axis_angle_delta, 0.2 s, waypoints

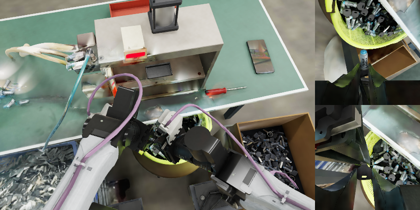R 182 -4 99, 59 65 -48, 68 -72 -14, 23. L 199 19 100, 18 -24 -95, 70 -65 30, 13. Camera 58 26 729, 36 -8 -93, -22 -98 0

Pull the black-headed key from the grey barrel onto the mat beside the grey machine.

right position: -1.2 -1.2 0.1; rotation: -0.58 -0.75 -0.32 0.5; gripper: 0.0
left position: -0.1 0.0 0.0; rotation: -0.21 0.33 -0.92 0.7; gripper: 0.0
